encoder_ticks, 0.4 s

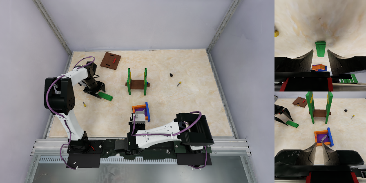R joints 94 106 65 -60 74 101, 137 0 116, 96 1 -29, 0 -100 -2, 22. L joints -4 112 75 -53 -1 -70, 338 253 22, 0 0 -100, 92 -40 0, 54. Camera -108 -19 862, 48 3 -88, 0 -100 -3
3113,3250,2789,1367,2891,3203,22,2005,3323,2905,1450,2037,1256,54

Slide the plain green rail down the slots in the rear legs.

3113,3250,2789,1367,2891,3203,22,2004,3333,2896,1468,2039,1256,54
